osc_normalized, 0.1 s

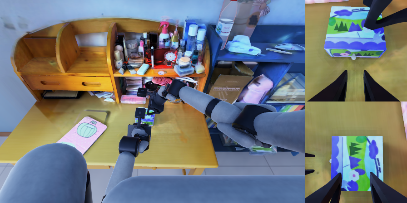R 571 76 72, 5 49 -87, 99 -12 -1, 39. L 490 109 38, 76 -11 -65, -13 -99 1, 23. Base. Camera 63 62 655, 70 0 -71, 0 -100 0

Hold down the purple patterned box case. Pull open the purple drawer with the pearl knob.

[0.002, 0.003, -0.002, 0.000, 0.000, 0.000, 0.13, 0.014, -0.004, -0.014, 0.000, 0.000, 0.000, 0.47, 0.000, 0.000, 0.000]
